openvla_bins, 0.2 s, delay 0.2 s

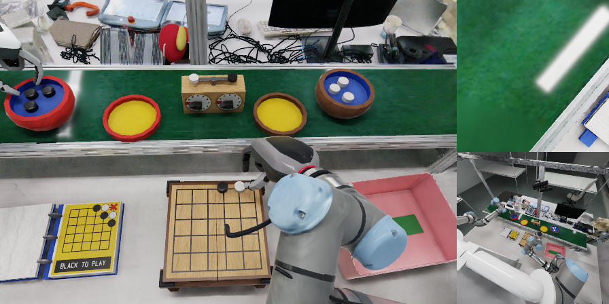R 44 62 725, -70 43 57, -2 -81 59, 31, tips -35 107 201, -34 153 202, -24 122 123, -45 121 109, -64 116 91. L -487 -157 702, 37 76 53, 57 -64 51, 38, tips 40 104 197, 36 156 199, 26 121 120, 47 120 105, 66 113 87. Camera 623, 5 -53 -85

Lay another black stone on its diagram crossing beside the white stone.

161 96 121 120 154 137 106 128 128 128 128 128 128 128 128 128 128 128 128 128 128 128 128 131 133 128 128 128 122 128 128 128 128 128 128 128 128 128 128 128 128 128 128 128
